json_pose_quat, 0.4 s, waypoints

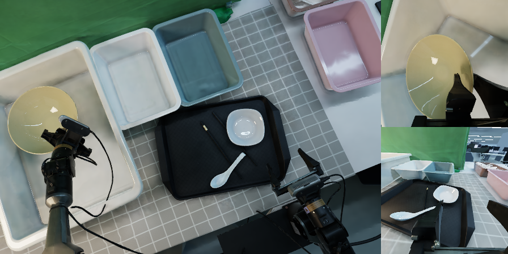R 177 -284 132, 95 7 -32, 10 -99 7, 100. L 487 303 81, 61 3 -79, -61 -63 -49, 32. Camera 217 0 982, 17 -7 -98, -34 -94 0
{"right": {"position": [0.177, -0.284, 0.132], "rotation": [0.001, 0.810, 0.060, 0.583], "gripper": 0.100}, "left": {"position": [0.487, 0.303, 0.081], "rotation": [0.151, -0.857, 0.405, -0.282], "gripper": 0.032}}

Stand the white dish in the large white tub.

{"left": {"position": [0.440, 0.201, 0.186], "rotation": [0.062, -0.900, 0.331, -0.277]}}
